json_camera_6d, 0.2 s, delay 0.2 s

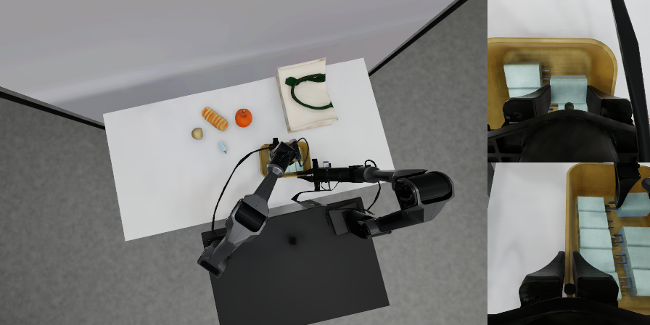R 263 60 828, -79 7 61, -9 -100 1, 8. L 143 -34 841, -1 -1 100, -9 -100 -1, 47. Camera 895, -1 -6 -100
{"right": {"position": [0.263, 0.060, 0.828], "rotation": [-0.613, 0.045, -0.788, -0.086, -0.996, 0.010], "gripper": 0.008}, "left": {"position": [0.143, -0.034, 0.841], "rotation": [-0.995, 0.095, -0.012, -0.094, -0.995, -0.009], "gripper": 0.047}}

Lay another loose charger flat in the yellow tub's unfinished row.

{"right": {"position": [0.263, 0.060, 0.828], "rotation": [-0.613, 0.045, -0.789, -0.086, -0.996, 0.010], "gripper": 0.002}, "left": {"position": [0.150, -0.039, 0.836], "rotation": [-0.996, 0.087, 0.000, -0.087, -0.996, -0.035], "gripper": 0.041}}
